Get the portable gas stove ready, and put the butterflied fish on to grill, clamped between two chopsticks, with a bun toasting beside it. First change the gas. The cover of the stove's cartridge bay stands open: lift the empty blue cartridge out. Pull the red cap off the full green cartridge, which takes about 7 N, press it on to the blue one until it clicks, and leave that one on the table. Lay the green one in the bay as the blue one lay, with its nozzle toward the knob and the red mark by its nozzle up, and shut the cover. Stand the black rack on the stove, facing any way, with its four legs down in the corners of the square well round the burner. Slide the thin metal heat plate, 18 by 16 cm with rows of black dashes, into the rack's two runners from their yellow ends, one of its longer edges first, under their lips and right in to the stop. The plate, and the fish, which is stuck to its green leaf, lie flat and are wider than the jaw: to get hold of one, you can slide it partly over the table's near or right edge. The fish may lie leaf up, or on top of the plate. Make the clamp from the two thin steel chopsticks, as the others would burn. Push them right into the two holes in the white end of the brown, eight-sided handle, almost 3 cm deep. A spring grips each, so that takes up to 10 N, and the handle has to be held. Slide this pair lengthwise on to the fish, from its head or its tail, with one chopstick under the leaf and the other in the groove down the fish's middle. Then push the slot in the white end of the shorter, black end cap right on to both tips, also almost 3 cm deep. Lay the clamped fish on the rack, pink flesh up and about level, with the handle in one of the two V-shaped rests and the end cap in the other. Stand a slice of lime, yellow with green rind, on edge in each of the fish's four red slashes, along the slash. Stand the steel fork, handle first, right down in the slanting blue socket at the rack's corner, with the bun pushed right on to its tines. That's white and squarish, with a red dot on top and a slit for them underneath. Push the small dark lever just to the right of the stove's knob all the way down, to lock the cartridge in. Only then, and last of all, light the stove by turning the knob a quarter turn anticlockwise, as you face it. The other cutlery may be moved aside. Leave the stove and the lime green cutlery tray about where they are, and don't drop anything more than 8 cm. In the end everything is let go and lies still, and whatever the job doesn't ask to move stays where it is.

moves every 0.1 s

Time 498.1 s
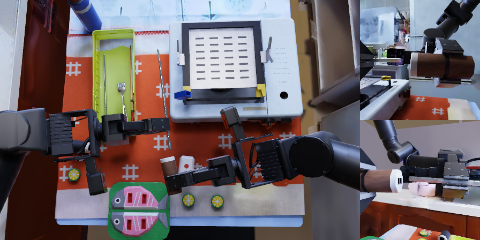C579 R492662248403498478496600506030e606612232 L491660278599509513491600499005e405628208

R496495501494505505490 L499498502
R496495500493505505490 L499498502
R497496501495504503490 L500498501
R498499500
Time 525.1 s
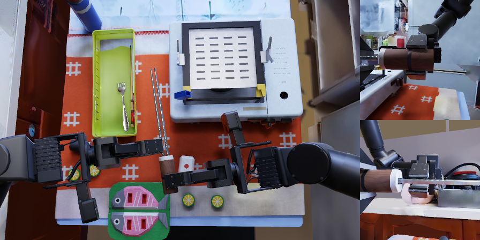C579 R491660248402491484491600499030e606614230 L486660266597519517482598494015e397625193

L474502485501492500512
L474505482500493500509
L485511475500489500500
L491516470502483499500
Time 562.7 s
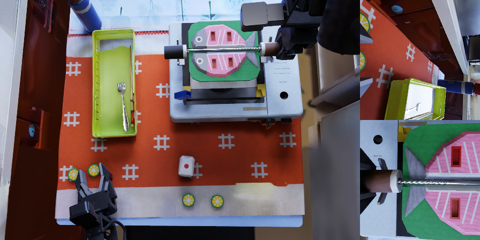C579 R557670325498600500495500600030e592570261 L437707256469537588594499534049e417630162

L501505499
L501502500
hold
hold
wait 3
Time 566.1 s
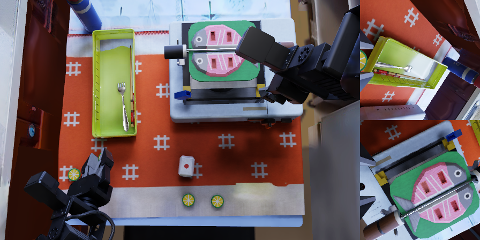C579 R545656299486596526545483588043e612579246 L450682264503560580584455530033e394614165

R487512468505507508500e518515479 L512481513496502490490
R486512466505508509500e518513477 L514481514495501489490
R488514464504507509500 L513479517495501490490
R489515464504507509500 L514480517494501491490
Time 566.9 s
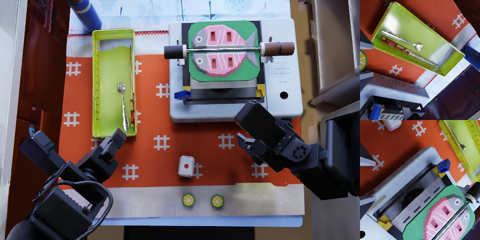C579 R535664277472585545565482574043e623590228 L461672272522572566571442540033e392616175

R490512472505505508500 L516485516492499494490
R487518460504506509500 L519477523492499493490
R492513472501504505500 L512483517496500495490
R493514472501503505500 L512483518496500496490
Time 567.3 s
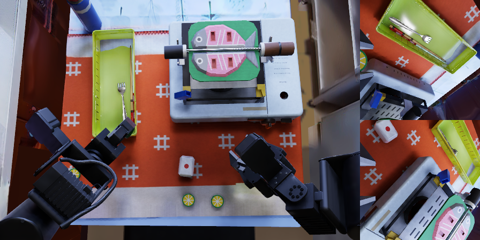C579 R531668268467578554572484568043e625594220 L467667277527578556567442547033e395621183

R490513473505505508500e503517475 L517485517491499496490
R489519460503506510500e501520471 L521480523491499495490
R489520461504506510500 L522480525490499495490
R490523461505505510500 L523480525489499496490
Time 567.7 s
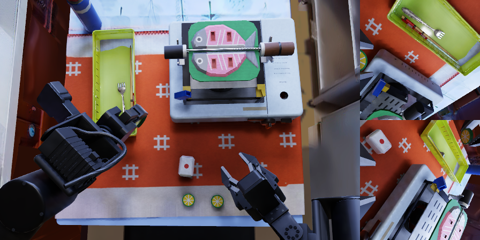C579 R527672257462566565579487560043e625601211 L475662283532585542563448558033e403628195

R490523464503505509500 L522481524490499496490
R492525464504504509500 L524481525490497496490
R491524468507504511500 L525482525488496496490
R494525470504503509500 L525483521490497496490e516496545
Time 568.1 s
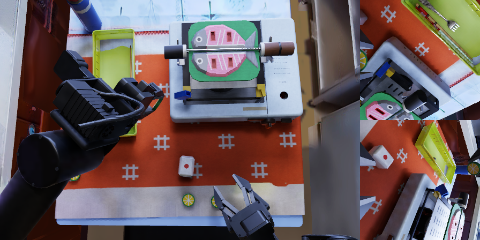C579 R523680246457553573584493554043e622609204 L485657291535589527558456569033e414632212

R494527473505502509500 L524485522491495497490e506485549
R494529476508503510500 L523487523489494498490
R496529476506502507500e479527479 L521487520491495498490
R496531483502501504500e480522482 L519488518493494499490e507480539
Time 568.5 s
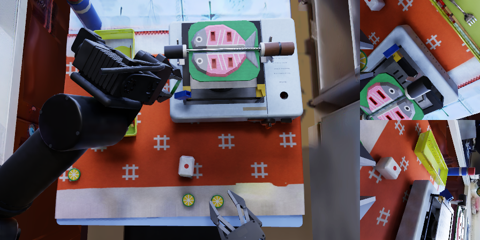C579 R521690238454540579586499551043e615619198 L494653298537591516550466580033e417627229

R498536492501501503500 L520492515493493499490e510481536
R498539494502500502500 L521491517493493499490
R499526495 L515493512495495500490
R499511497 L520495513493492500490e519486525
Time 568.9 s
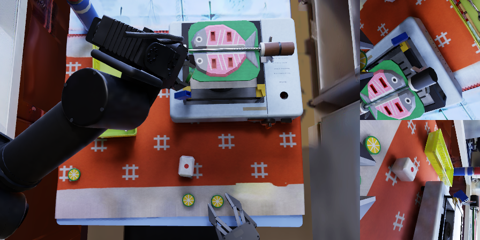C579 R521701236453538580586499551043e608626195 L501652303537592510541474588033e424621240

R498502499 L526497516490487499490e528482530
L532494519491485500490
L532495518491484500490
L533497516491484500490
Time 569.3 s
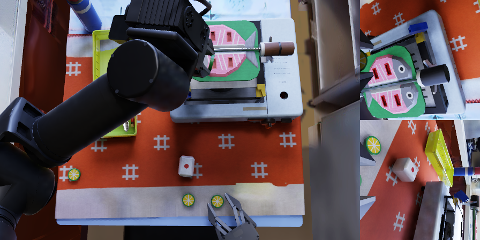C579 R521702236453537580586499551043e607626194 L513652310536593505520488597033e438616250

L532499516490483500490e542478521
L528505514492486500490e537479517
L520507513495489501490
L515510508495492501490
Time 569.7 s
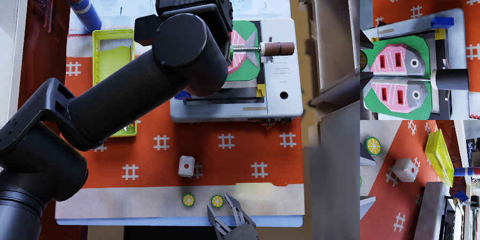C579 R521702236453537580586500551043e607626194 L522655315534594501501498600033e451610255

L509510504497496500490
L504510502e501495503
L500511500e495494504
L496508502
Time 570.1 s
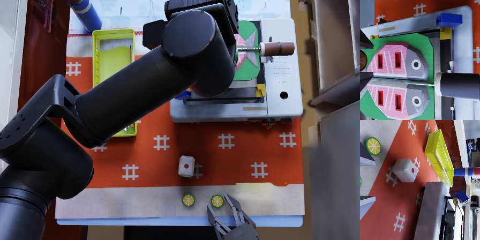C579 R521702236453537580586500551043e607626194 L524659315535594500499500600033e453608256

L497506502
L499506501
L500506500e498497502
L501506499e498497502
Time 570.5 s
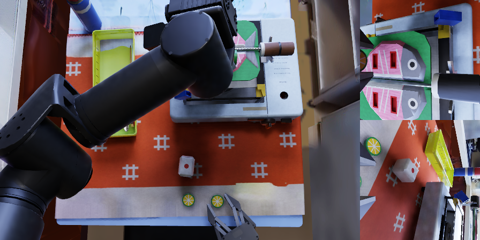C579 R521702236453537580586500551043e607626194 L525662315535594500499500600033e453608256

L497504502
L498503501
hold
hold
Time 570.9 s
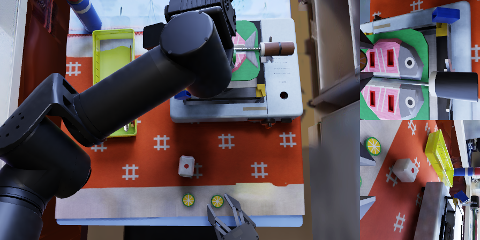C579 R521702236453537580586500551043e607627194 L524663315535594500499500600033e453608256

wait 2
R501504500 L499503500
R501508500 L498505499
R501509500 L497506499
R501508500 L498504500
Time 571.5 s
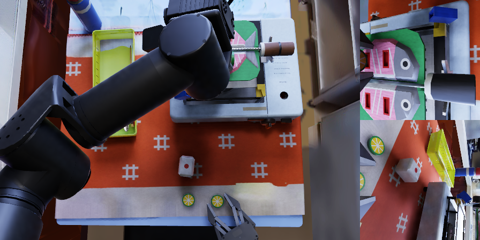C579 R521704236453537580586500551043e606628194 L524665315535594500499500600033e452609256

R501507500 L499503500
R501507500 L499503500
R501507500 L499503500
R501507500 L499502501
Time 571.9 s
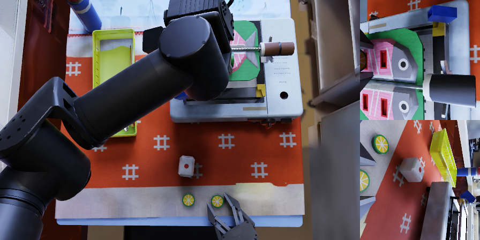C579 R521707236453537580586500551043e604629194 L523666315535594500499500600033e452609255

R501504500 L499501501
hold
hold
hold
hold
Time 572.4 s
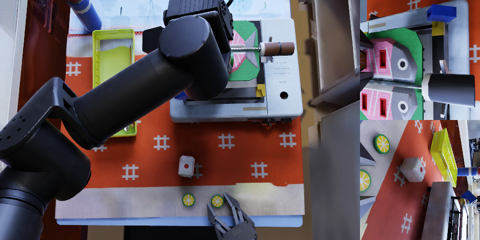C579 R521707236453537580586500551043e603629194 L523666315535594500499500600033e452609255

R501501500500501500460 L500500500500499500514
R501501500500501500460 L500500500500499500511
R501502499499500500468 L501500500500500500509
R501502499499500499468
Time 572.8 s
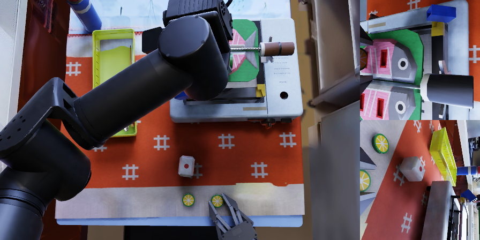C579 R521707236453537580587501550033e603629193 L523666315535594500498500600042e452609255

R501502499500500499468
R501502499
R501502499
R501502499
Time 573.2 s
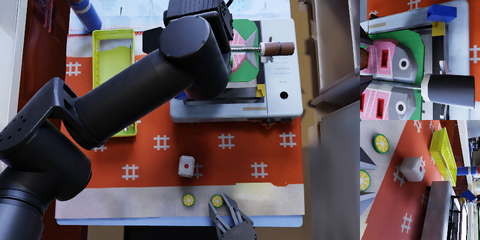C579 R521707236453537580587500550033e604628194 L523666315535594500498500600042e452609255

R501502499
R501502499
R501502499
R501502499
R501502499
R501502499
R501502499
R503478501498501500490 L497486499
R504455503497502501490 L495472499
R509453513493507504490 L485470498506499500500
R514467519489512505490 L475477494512497501500
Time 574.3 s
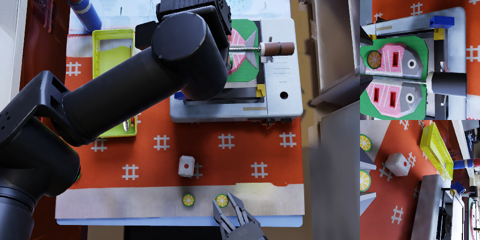C579 R524694238459543580590507543033e613621195 L520656314534594506497495600042e447608256

R515476520488512505490 L467491487514496501500
R513480520488512505490 L466500482515496501500
R509486514493508504490e509490498 L476505485510497501500
R508486514494507504490e508490498 L477505484510497501500
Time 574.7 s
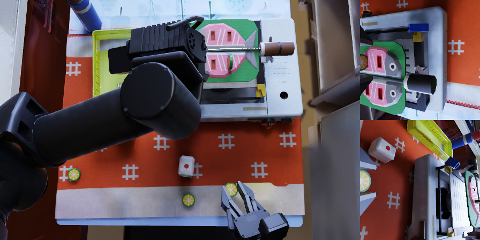C579 R529688245467553578594518528033e618616196 L508655310532591526491475597042e433614250

R513488514489510504490 L472502485514496501500
R509487513493508503490 L477505485509498501500
R508486515494507503490 L477507484508498502500
R511487515491509504490 L471504485513497503500
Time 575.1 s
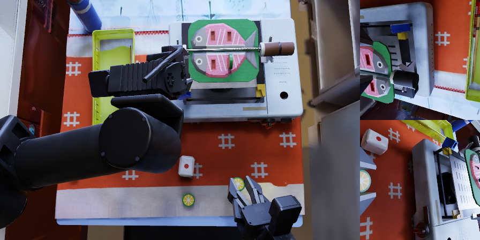C579 R533684249474562574596525513033e621612197 L498655306528585543488458590042e423618243

R510485517494508504490 L473506482510497503500
R509487516494507503490 L473508480508498505500
R510488517492508503490 L470507481509498507500e481510475
R509485519492508504490 L467510479508499508500e480511470
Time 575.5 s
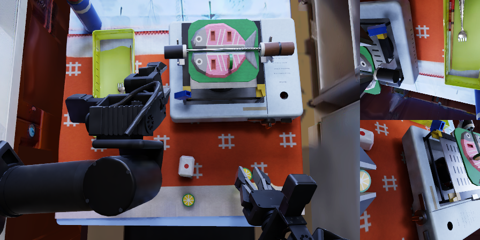C579 R537681255479570568595531498033e623608199 L487655300520579558488444582042e414621235

R509485520492507504490 L469516474505499509500
R509485522492507504490 L469514475505499510500
R509485524493507504490 L470512477505500511500
R505489516497504503490 L481507486503500507500e490505482
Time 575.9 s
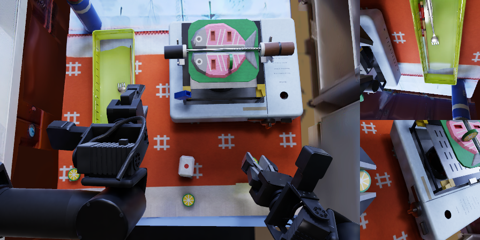C579 R540676262481577561592535485033e626604203 L475659292509576564496436577042e408621229

R506489518496504503490 L481509486501500508500e492507481
R507489521491506505490 L473514481501499511500
R508484528493507505490 L471516479501500512500
R508483531493506505490 L472515480501500514500e490505477
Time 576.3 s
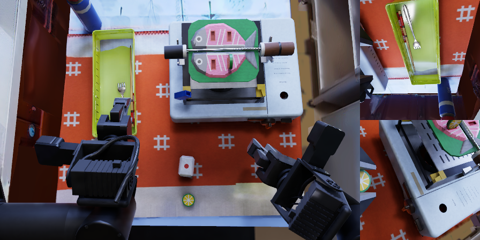C579 R542674269480583552588538472033e627600206 L466663286498574567505433574042e404622223

R508484534491506506490 L471515479500500515500e491508469
R508485533494505505490e501494509 L475517480498499512500
R508486534494505505490e499497509 L476514482499500512500
R507489534491505507490 L476512483500501513500e492504472
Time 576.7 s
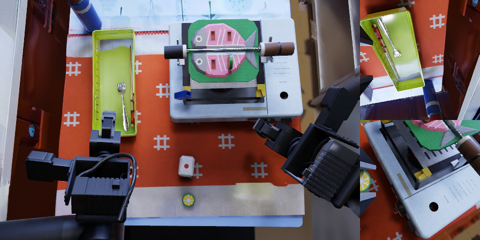C579 R545670280476588541582541460033e627598211 L457667280485572568519434573042e402624214

R506487538493505506490 L477514482499501513500e493505468
R505486539493505506490 L478515481498500512500
R503487538492505507490 L479514482498501513500
R504487539493505506490 L480512485499502513500e495501475
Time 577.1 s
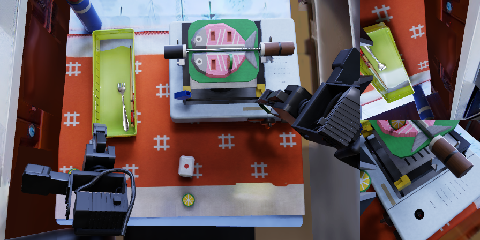C579 R546666293470590531575543449033e624598218 L449671274474568568532439573042e399625205

R500487538492507506490 L480513485498502513500e496501472
R496487539491509507490 L478515482498501514500
R496488533494507506490e483513519 L482512485498501512500
R493488531493508505490e480514519 L483512485497502513500
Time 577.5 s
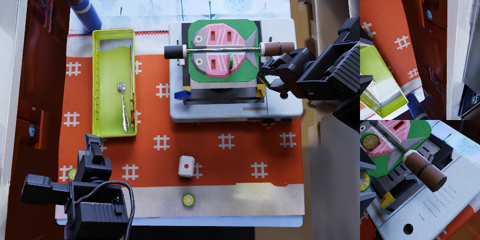C579 R546662306465591523565541436033e618602226 L442676268464564568544447572042e398625197

R489489531490511506490 L481512485498504516500e498499474
R490491524494508504490 L484511487498502511500e500500475
R488490523495510503490 L484513485497502512500
R483490524491514503490 L483513486497503516500
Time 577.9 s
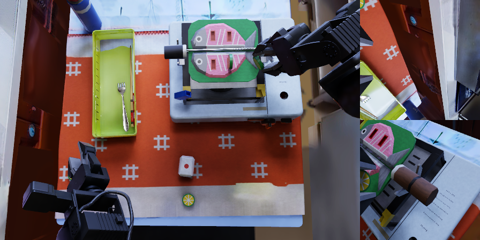C579 R541660316463591517551536422033e610606234 L436680264455557569557459571042e398625189

R475486525491516503490 L481516484496504518500
R473486523492516502490 L482515484496505518500e502499475
R471487520492516501490 L481515483496505519500e504499472
R471488518492516501490 L481516480495503518500
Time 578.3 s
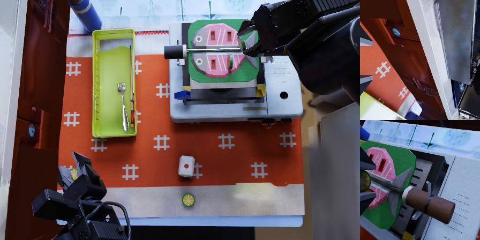C579 R530655325465593514527524407033e595608245 L428686257445546570572482568042e399625181

R470488517492516501490 L482519482495504518500
R471489517492517500490 L482520485496505518500e509502481
R475495514494513500490 L488528489497503512500e519509476
R481501511496509501490 L492533490498500506500
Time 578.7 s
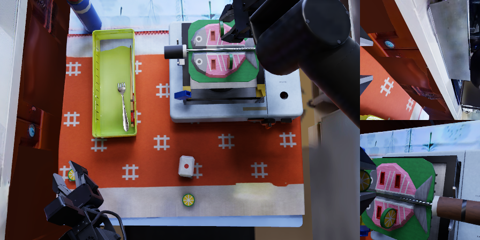C579 R521653330466594511509515402033e583607252 L424694254442539572577497564042e403627176

R489505508497507500490e485491511 L496529493499499503500
R491503506497506500490e489490510 L497522496499500502500
R495500505499503499490 L499512500e516506486
R497505503 L499505500e513503483
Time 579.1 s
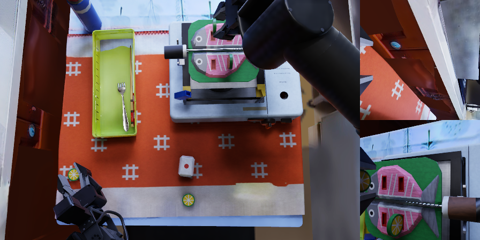C579 R518655332467594511502512401033e579605255 L423702254442538572578499563042e409630173

R500509501 L497502495
R500511500 L499500497
R500510499
R499508499 Le507500491
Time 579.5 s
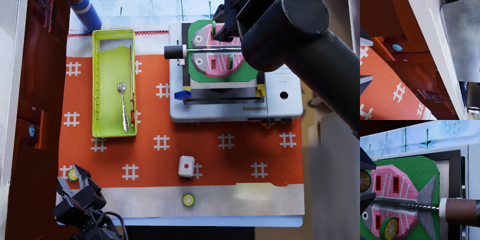C579 R519659332467594511502512401033e578606255 L423702253441538572577500564042e411630171

R499507499 Le508501489
R499507499 L499500498
R499507499
R500507500
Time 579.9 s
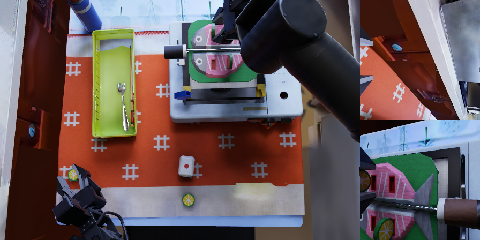C579 R518661332467594511502512401033e578607254 L423702253441538571577500564042e413630168

R500504500
Le504500495
Le504500495
hold
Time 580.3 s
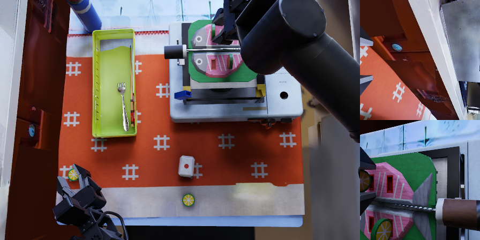C579 R519662332467594511502512401033e577607254 L423702253441538571577500564042e413630167

hold
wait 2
R500502499 L500504499
R500504498 L500508499
R500504499 L500510499
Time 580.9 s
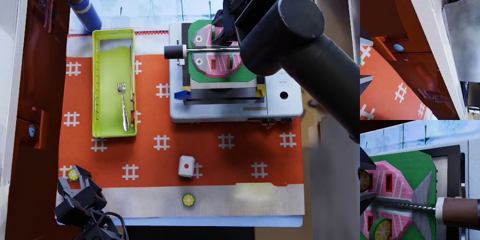C579 R518663332467594511502512401033e577608254 L423704252441538571577500564042e415631167

R501503500 L500508500
R501503500 L500507500
R501502500 L500507499e510503497
L500507499e510503497
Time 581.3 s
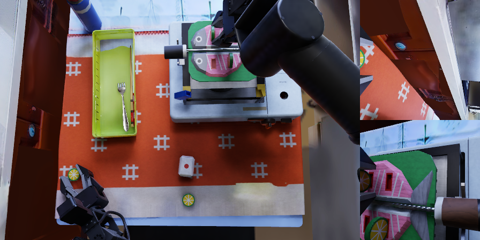C579 R518663332467594511502512401033e577608254 L423706253441538572577499564042e417632167

L499507497
L498505499
L499502500
hold
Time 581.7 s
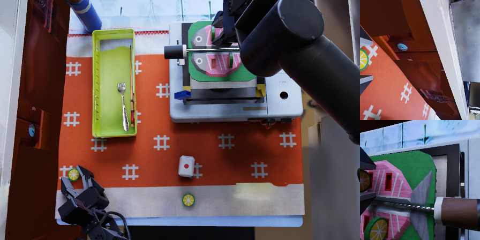C579 R518664332467594511502512401033e577608254 L423707252441538571577499564042e419633167

hold
L499502499
hold
hold
